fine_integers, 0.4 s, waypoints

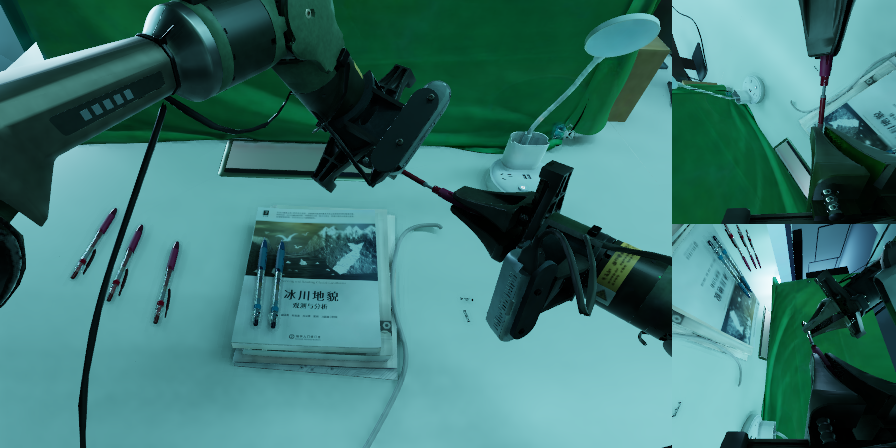R 319 -91 220, 72 68 -14, 18 2 98, 10. L 385 -16 217, 28 -52 -81, -60 57 -57, 8. Camera 5 53 518, 68 -2 -73, 2 -100 4
31915,-9092,22037,9232,18722,16957,1009,38505,-1647,21734,-10760,27188,-9401,807

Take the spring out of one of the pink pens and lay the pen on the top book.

32234,-8788,21919,9270,18730,16937,0,38510,-1649,21745,-10741,27192,-9397,0
